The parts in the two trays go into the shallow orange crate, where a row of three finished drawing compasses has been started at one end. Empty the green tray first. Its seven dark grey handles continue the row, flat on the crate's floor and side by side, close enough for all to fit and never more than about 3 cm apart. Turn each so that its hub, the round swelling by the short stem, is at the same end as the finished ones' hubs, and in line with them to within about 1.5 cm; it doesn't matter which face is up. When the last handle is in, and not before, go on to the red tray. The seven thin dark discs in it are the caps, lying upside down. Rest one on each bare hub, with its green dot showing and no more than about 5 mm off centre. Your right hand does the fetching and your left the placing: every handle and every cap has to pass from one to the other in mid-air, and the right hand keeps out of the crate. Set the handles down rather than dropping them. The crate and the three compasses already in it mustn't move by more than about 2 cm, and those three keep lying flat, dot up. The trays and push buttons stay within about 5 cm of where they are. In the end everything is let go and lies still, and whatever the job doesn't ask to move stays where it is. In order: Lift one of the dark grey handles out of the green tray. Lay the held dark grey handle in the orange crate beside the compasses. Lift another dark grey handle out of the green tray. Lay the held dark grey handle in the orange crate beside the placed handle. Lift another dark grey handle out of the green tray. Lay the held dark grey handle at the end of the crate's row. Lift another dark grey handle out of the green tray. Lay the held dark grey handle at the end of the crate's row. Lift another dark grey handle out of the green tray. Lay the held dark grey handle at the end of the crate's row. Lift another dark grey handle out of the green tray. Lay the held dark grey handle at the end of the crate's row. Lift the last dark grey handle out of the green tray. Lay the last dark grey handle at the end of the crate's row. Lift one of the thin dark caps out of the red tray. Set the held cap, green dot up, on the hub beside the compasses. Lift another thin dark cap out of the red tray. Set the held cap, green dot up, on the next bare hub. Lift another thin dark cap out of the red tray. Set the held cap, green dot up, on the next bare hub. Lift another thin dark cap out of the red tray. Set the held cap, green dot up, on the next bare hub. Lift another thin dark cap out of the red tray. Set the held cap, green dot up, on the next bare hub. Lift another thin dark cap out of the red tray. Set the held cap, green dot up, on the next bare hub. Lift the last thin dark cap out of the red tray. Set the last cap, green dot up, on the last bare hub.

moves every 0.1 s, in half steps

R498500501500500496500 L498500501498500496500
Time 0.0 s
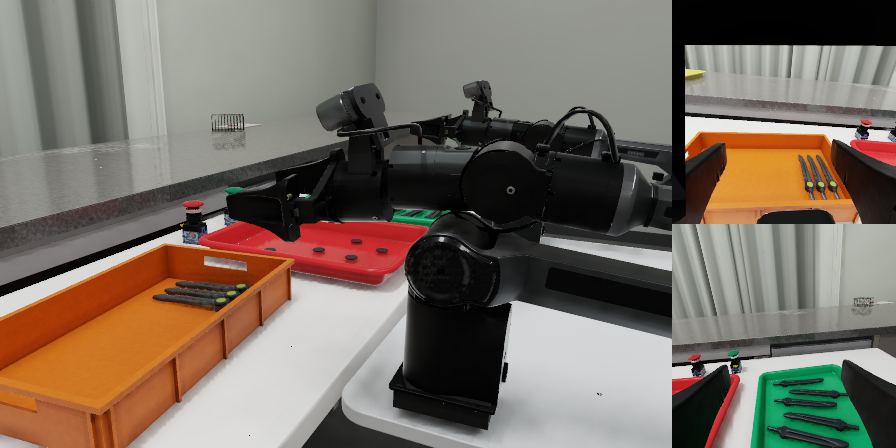C515 R545521515411497546546505589100 L483525378407509536535495593100

R496500502500500491500 L498500501498500495500
R495498504502500484500 L496500502498500490500
R494496507504502479500 L493496503495500485500
R491492508507502471500 L491490504495500483500
